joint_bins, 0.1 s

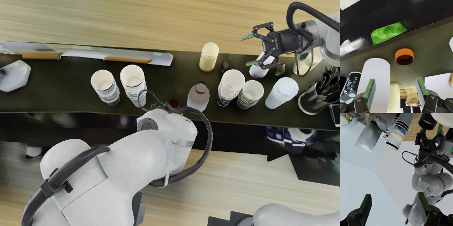R joints -53 42 65 -93 37 94 43, 570 -103 720, -34 91 -23, -77 -41 -49, 79. L joints 68 -8 -111 -147 -121 187 -85, 408 104 447, 47 -14 -87, 27 96 0, 72. Camera 56 46 1539, 30 6 -95, 19 -98 0

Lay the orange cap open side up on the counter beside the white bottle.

done
